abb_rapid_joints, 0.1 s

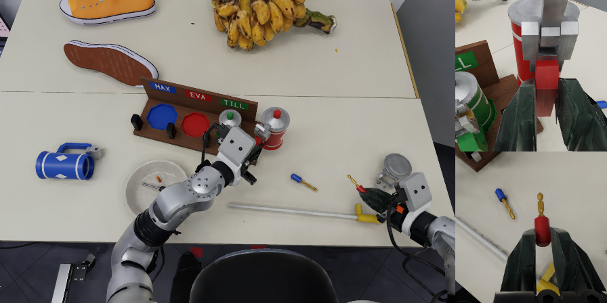R joints 23 -58 -38 -19 51 44 46, 223 -271 82, 68 46 -57, 44 -88 -19, 12. L joints -43 25 -27 -25 -54 56 17, 331 -45 124, 66 -67 -34, -71 -70 1, 14. Camera 79 30 678, 39 -2 -92, -5 -100 0
T_ROB_R: MoveAbsJ [23.2,-57.7,-38.2,-19.1,51.1,43.9,46.4], vmax, fine, tool0;
T_ROB_R: g_MoveTo 12.2;
T_ROB_L: MoveAbsJ [-43.4,25.3,-26.8,-24.7,-54.2,56.0,17.0], vmax, fine, tool0;
T_ROB_L: g_MoveTo 14.0;

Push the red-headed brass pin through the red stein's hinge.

T_ROB_R: MoveAbsJ [13.8,-63.3,-35.3,-22.1,59.8,54.5,41.0], vmax, fine, tool0;
T_ROB_R: g_MoveTo 0.0;
T_ROB_L: MoveAbsJ [-41.5,20.8,-34.0,-16.1,-44.6,46.4,15.6], vmax, fine, tool0;
T_ROB_L: g_MoveTo 0.0;
